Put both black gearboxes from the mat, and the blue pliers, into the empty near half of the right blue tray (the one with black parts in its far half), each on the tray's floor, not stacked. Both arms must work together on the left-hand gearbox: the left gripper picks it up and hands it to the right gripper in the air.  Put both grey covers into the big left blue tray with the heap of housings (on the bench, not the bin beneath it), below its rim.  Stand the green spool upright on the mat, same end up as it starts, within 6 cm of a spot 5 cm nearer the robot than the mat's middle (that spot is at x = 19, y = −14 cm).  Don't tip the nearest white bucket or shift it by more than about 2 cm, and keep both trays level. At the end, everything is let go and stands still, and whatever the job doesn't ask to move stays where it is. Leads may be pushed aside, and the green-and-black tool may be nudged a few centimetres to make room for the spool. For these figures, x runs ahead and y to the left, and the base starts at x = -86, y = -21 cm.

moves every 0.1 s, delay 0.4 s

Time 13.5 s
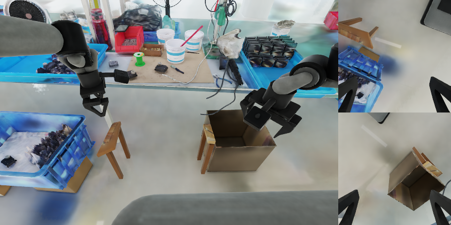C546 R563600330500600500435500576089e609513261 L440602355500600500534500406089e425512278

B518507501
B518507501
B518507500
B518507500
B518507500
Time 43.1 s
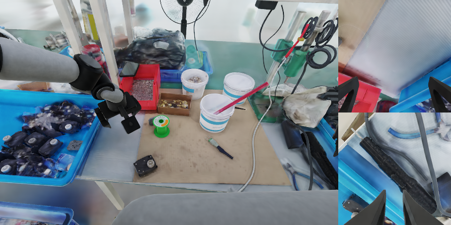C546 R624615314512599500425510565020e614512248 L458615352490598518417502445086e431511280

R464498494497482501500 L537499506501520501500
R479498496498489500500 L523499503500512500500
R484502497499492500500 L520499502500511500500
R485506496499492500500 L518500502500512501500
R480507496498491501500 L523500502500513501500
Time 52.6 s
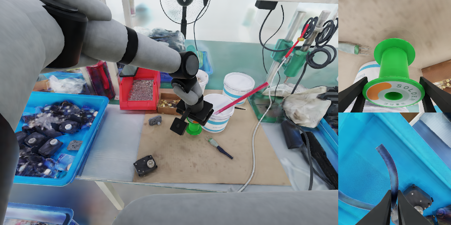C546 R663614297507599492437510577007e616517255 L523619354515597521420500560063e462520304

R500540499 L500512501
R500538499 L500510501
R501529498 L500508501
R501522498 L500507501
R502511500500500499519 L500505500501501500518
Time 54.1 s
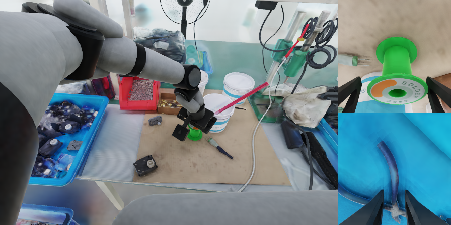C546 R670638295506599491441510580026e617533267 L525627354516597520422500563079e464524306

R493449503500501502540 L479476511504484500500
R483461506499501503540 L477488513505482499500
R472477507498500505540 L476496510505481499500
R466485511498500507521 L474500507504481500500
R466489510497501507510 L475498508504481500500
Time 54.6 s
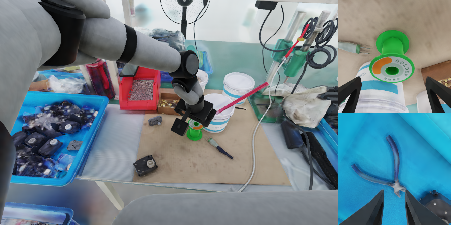C546 R669619295505599491442510581039e617524262 L521615355513596524415498553079e460518303

R466491511497501507500 L476497508504480500500
R464492511497500507500 L475498507504480500500
R464493511497500507500 L475499508504481500500
R464493512497500507500 L475499508504481500500
R465493512498500507500 L475499507504481499500
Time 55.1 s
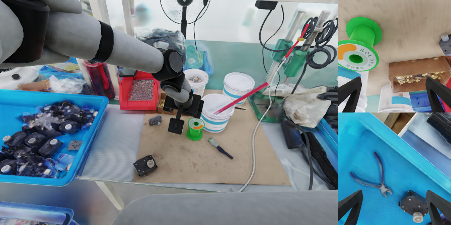C546 R656613299496599486443509582079e616518258 L511614359506594534403497525079e453515299

R465493513498500507500 L476499506504481499500
R465493512497500506500 L475499507504481500500
R465493513497500506500 L475500506503481500500
R465493512498501506500 L476500505503481499500
R468493511498501506500 L477501504503482499500
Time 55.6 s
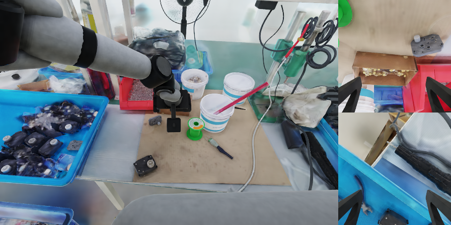C546 R639610303484597481444507582079e615516256 L499613364493590542400497492079e448515297

R473494509498500505500 L481501502502486500500
R478495508498500504500 L485502501501489500500
R486497504 L492501500500493500500
R489497503499500502500 L495505499499496500500
R489497502499500502500 L497508499500497500500
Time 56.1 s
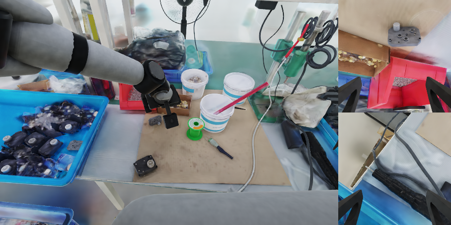C546 R622607309473593476445505583079e614515257 L487613369479587545409499459079e445516295

R487497503 L496509500500497500500
R489497503499500502500 L498508500
R491497503 L498505501500498500500
R493497502 L498504500
R493497502500499502500 L498505500
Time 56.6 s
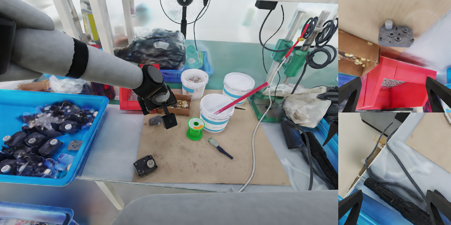C546 R616607310470592475445505583079e614515257 L484616369477587544412500453079e445517296

R492497502 L498505500500498500500
R492498502499499502500 L498504501
R494498501 L499503500
R496498501
R498498500
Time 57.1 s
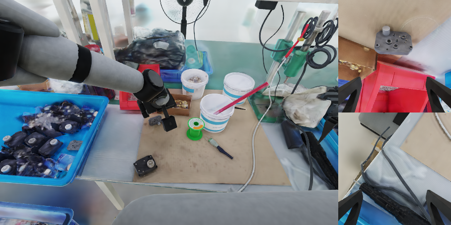C546 R613606312468591474445504584079e614515257 L483619369475587543413500450079e445520297

R498498500 L500498501
R498498500 L500498501
R498498500
hold
hold
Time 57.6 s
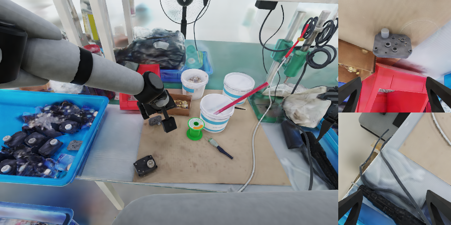C546 R612606312467591473445505583079e614515258 L483620369475587542414500450079e445521297

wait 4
L500511500500504500500
L500523500500509500500
L500531496499507500500
L501531494498504500500
L503524497
L501520499
L501512499500500500460
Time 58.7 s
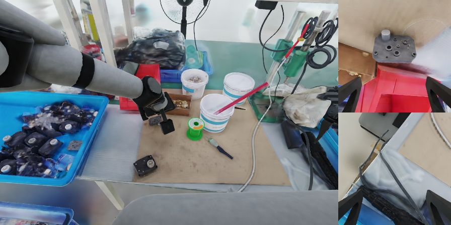C546 R611606312467590473445504583079e614515258 L483625370478586546411501455079e446523298

L502505498500500500460
L501500499500500500460
L500499500500500500460
L500499499500500500460
L501499499500500500460
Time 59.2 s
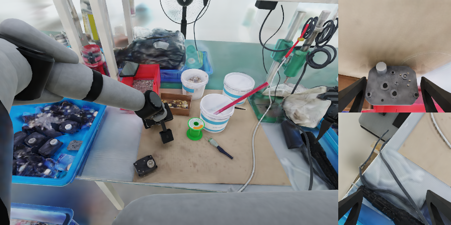C546 R611606312467590473445504583079e614515258 L483635369479587545410500457061e447530301

L500486500
L500474499
L499461500
L497454502
L499469501
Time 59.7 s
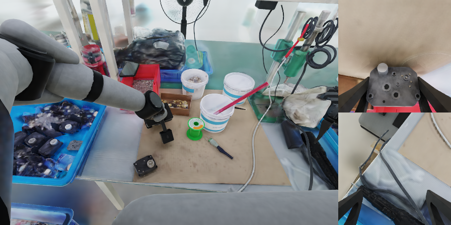C546 R611606312467590473445504583079e614515258 L483635369479587545410500457055e447529300

L500487501
L499500497
L500502496
L499501496
L499501496
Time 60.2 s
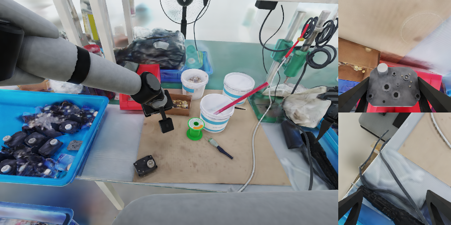C546 R611606312467590473445504583079e614515258 L483619370479586547409501458055e445519297

L500501497
hold
hold
hold
hold
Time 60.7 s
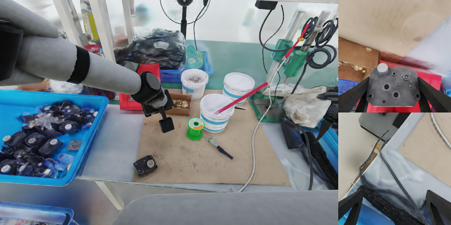C546 R611606312467590473445504583079e614515258 L483619370479586546409501458055e445519296

L491497496497497498490
L482495493494493495490
L471491493493488493490
L468489493492486492490
L465490490491486492490
L464489491492486493490
L462488493492486493490
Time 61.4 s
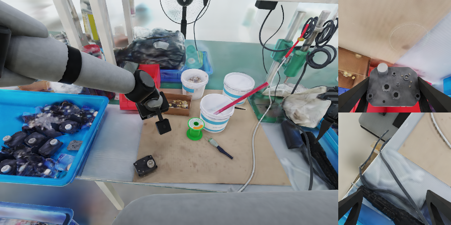C546 R611606312467590473445504583079e614515258 L479620366480590538412501452055e442518294

L462488493492485492490
L462489493493485491490
L462491492493485491490
L462492491493485491490
L462494490493485491490
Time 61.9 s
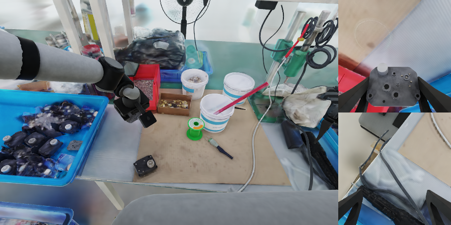C546 R611606312467590473445504583079e614515258 L463617359487598517426502432055e433516286

L462495490493485490490
L462496490494485490490
L462497490494486489490
L462497489495486489490
L462498489495485489490
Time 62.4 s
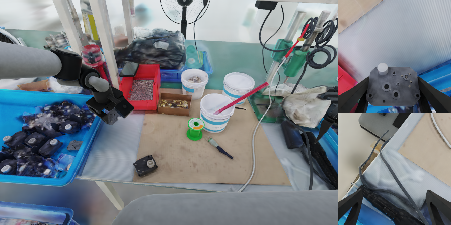C546 R611606312467590473445504583079e614515258 L444613353504600501448503415055e426516278

L462499488495485488490
L463499489496485488490
L462500488496485489490
L465506489496486490490
L468512490496487490490
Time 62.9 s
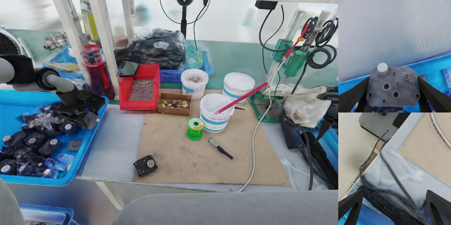C546 R611606312467590473445504583079e614515258 L429612347523597495468503405055e421519274

L481524492497492494490
L490534495498496498490
L500536501
L502536503
L501527502
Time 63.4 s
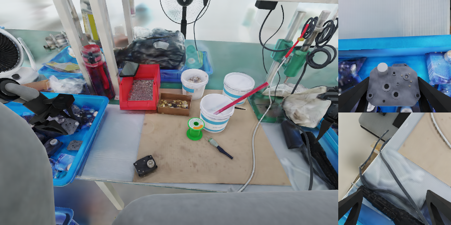C546 R611606312467590473445504583079e614515258 L413615342542590497491501400055e418526273

L501520501
L500509503501500500514
L499501504501500500514
L499498503501500500513
L499498503
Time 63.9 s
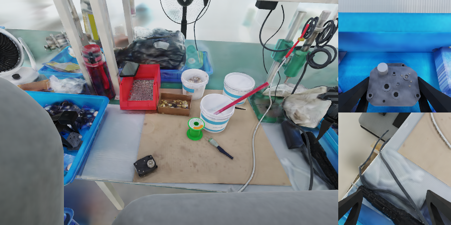C546 R611606312467590473445504583079e614515258 L412631340544590496494499400055e418536278

L499498503
L498498503
L499499502
L500485501
L500470501
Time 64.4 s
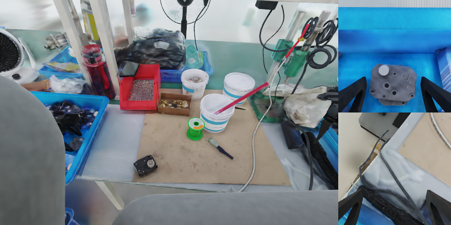C546 R611606312467590473445504583079e614515258 L412633340545589496494499400067e418538279

L501456500502503504511
L501451498504505508511
L506467497506509511506
L506483498508511513500
L509494496507512513500
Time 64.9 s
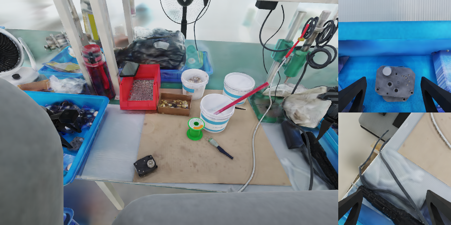C546 R611606312467590473445504583079e614515258 L413627341544590496491500400069e418534277

L510497493506512513500
L509494495507512514500
L509491498508512514500
L510493497508513513500
L510495495507513512500
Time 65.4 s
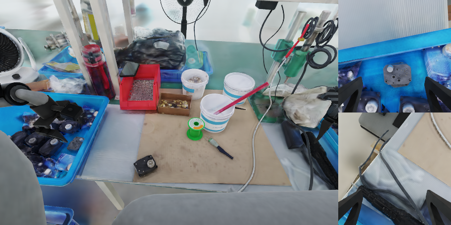C546 R611606312467590473445504583079e614515258 L418616339525597498472506404077e418519268

L511495495507513512500
L511494496507514511500
L513495495507515510500
L513495495507515510500
L514496494506516508500
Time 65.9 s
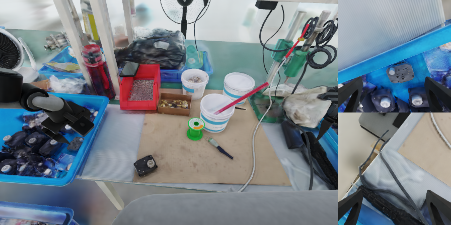C546 R611606312467590473445504583079e614515258 L423615336502600507449507414077e419513262

L515496495506516507500
L515497494505517506500
L517497493505518506500
L517497493504518504500
L519498492503518503500
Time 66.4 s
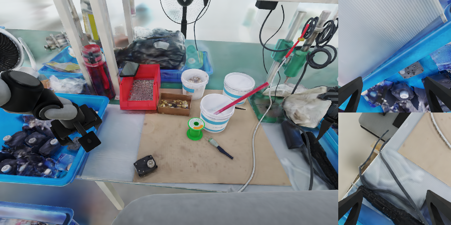C546 R611606312467590473445504583079e614515258 L431614334488597520424504435077e420509258

L517498492502519502500
L520499491502520501500
L519500491501519500500
L520501491500520500500
L520500491500520500500
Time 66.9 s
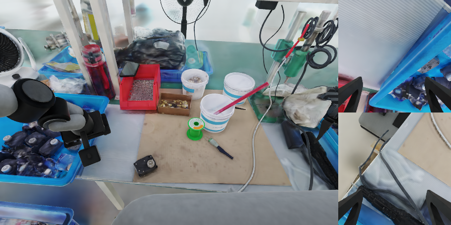C546 R611606312467590473445504583079e614515258 L438613331488595530408501460077e421507255

L521500491499520500500
L521500490499520500500e498502500
L521500491500520499500e497503500
L520500491500519498500
L517503488498519500500
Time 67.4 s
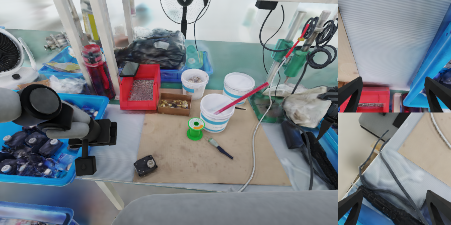C546 R611606312467590473445504583079e614515258 L447613328498594534400500494077e422506255

L520503488499520500500
L522501490499520499500
L521501489499520499500
L520500491500520500500
L521501489499520500500e499503506
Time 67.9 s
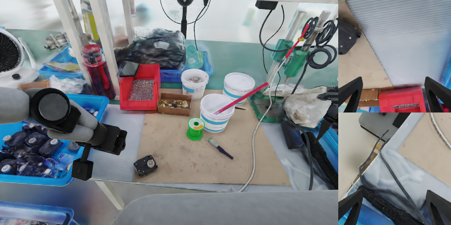C546 R611606312467590473445504583079e614515258 L456613325510594533404499529077e422506256

L521500490499520499500e498504506
L521500490499520499500
L519503488499520499500
L522502488499520499500
L520501490499518499500
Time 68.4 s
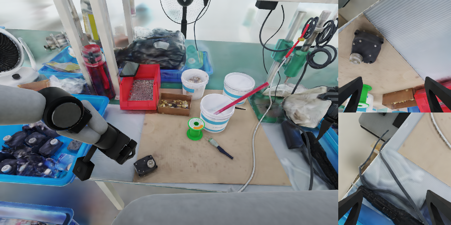C546 R611606312467590473445504583079e614515258 L465613321520594528421499561077e423506259

L514500492499512499500
L508505495499506499500
L505509496500503499500
L504509497
L501509497499501500500
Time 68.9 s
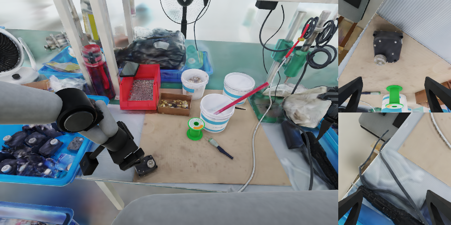C546 R611606312467590473445504583079e614515258 L473614318528594520444499583077e424507264

L501507498500502500500
L501506499
L501506498
L501507499500501500500
L501506498
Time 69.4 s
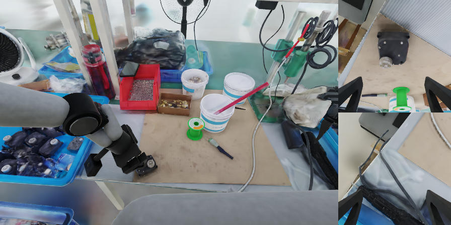C546 R611606312467590473445504583079e614515258 L476617317529594518449499586077e425508267

L500504498
L499502499
hold
hold
hold
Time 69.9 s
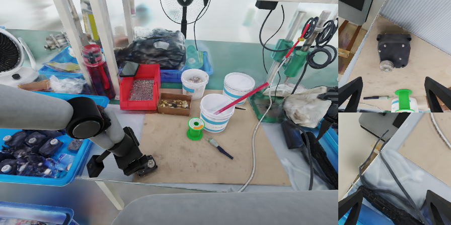C546 R611606312467590473445504583079e614515258 L476619316530594518450499587077e425509268

hold
hold
hold
hold
hold
L499509499
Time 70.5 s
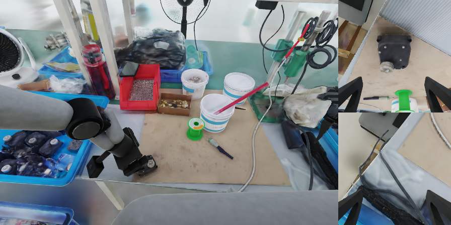C546 R611606312467590473445504583079e614515258 L476620316530594518450500587077e425510269

L497519499
L497524496
L499522497
L500519499
L500517499
L501515499
L502513499
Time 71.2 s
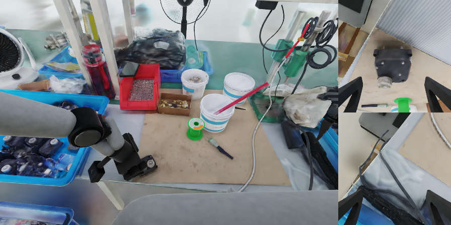C546 R611606312467590473445504583079e614515258 L475628316530594518450499586077e425514272

L501507500499500500460
L501501501500500500460
L501498501500500500460
L501498501500500499460
L501498501500500499460
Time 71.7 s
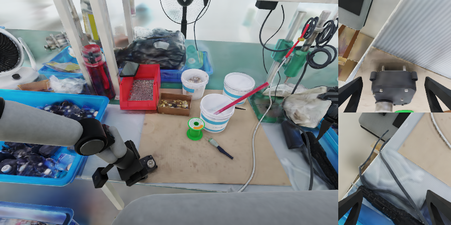C546 R611606312467590473445504583079e614515258 L475635316530594518450500586070e425518276

L501498501500500500460
R489498504499501502500 L500487500
R477496507498501504500 L500475500
R471495509498501505500 L501464501
R472495509498500505500 L499461501
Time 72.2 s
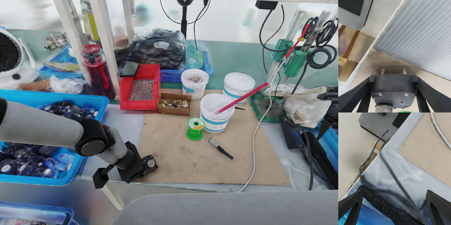C546 R611606312467590473445504583079e614515258 L475636316530594518450500586052e425518276

R479496506497500504500 L500466500
R476496507497501505500 L504467501
R471496508497501505500 L509465501
R478497506498500504500 L510471502
R477496506498500504500 L514478503
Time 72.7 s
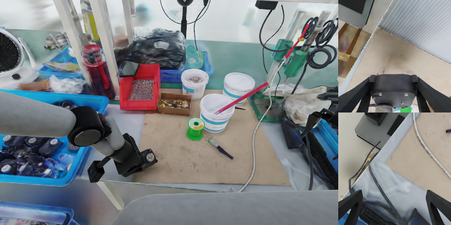C546 R600604315460587471446503584079e614516259 L475622316530594517451499587052e425511270

R473495508497501505500 L519482502
R467494510497501506500 L528485503
R464494511497500507500 L531488505
R466494511497500507500 L532493503
R466494510496501506500 L533495502
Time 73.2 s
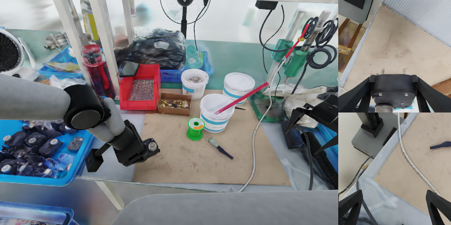C546 R589602318453583469448503585079e613517262 L479612317529594517450500586052e426506266

R466494511497501506500 L533495503
R465494511497500506500 L532497502
R465493512497501507500 L531497502
R464494511497501507500 L530496504500501500490
R466495510497501507500 L530496504
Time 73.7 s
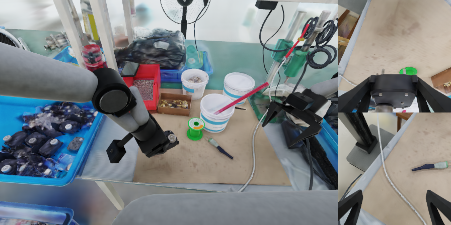C546 R573600323444575465449502586079e612518267 L493607320529594519450499586052e430505273

R465494511497501507500 L530496505
R467495510497501506500 L528497503
R471496508498500505500 L524497502
R477496507498500504500 L519498502
R487497505499501503500 L511498501
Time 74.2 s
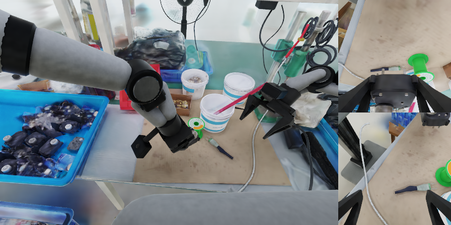C546 R557597328436567462450502587079e610521273 L509605323530594518451499587052e436506283

R489498504499501503500 L509498501
R489498504499501503500 L508498501
R488498505 L510497502
R490498504499501502500 L508498500
R492498503 L507498500
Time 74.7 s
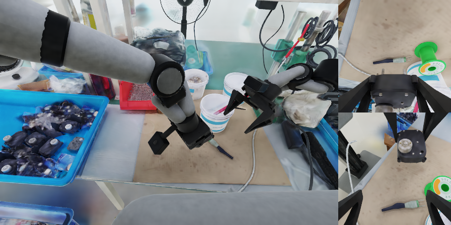C546 R546595331431561460451501587079e608524278 L518605324530594518451499587052e442508289

R493498503 L506498501
R493498503499501502500 L505498501
R492497503 L505498501
R493498503 L505498500499501500490
R494499503 L504498500
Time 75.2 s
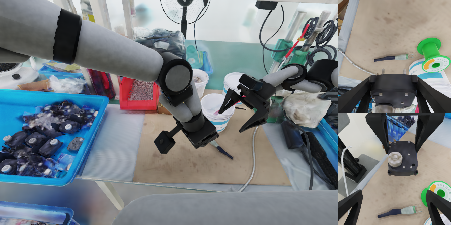C546 R542595332430559460451501587079e608525280 L522604325530594518451499587052e444508291

R496498502 L502498499
R498498502 L502498499
R498499502 L501498500
R498498502 L501498500
R499499501 L501498499
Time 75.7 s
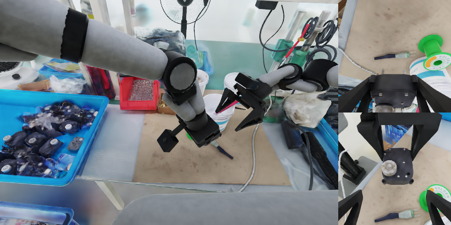C546 R540595333429558460451502587080e607525281 L523604325530594518451499587052e446508292

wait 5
R493505496
R486511493
R489510492
R491512491
R491510493
R490511492
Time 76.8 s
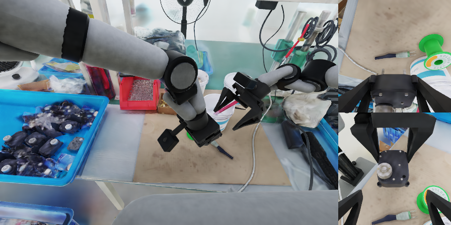C546 R538595333428557461453500588080e607526281 L524604325530594517452499588052e446508292

R492509492
R494507494
R495506494
R496506495
R497506495
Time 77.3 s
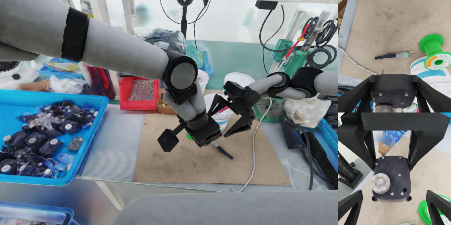C546 R532599331428557461453500588080e607528283 L524604325530594517452499588052e446508292

R497506495
R496505494
R497505494
R499504496499499500460
R500503497499499500460
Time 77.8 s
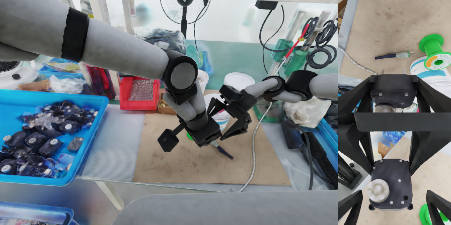C546 R530601329428557461453500588080e606529283 L524604325530594517452499588052e446508292

R500502497500499500460
R501501499500500500460
R501501499500500500460
R501500499500500500460
hold
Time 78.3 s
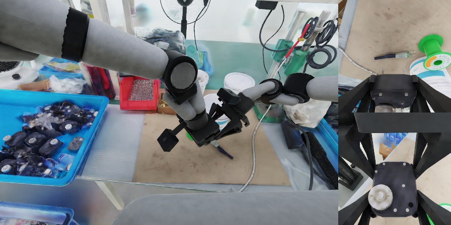C546 R529602328428556460452501588052e606529284 L523604325530594517451499587052e446508292

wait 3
L500499500500500500523
L500499500500500500523
L500499500500500500521
R499498502
R500498502
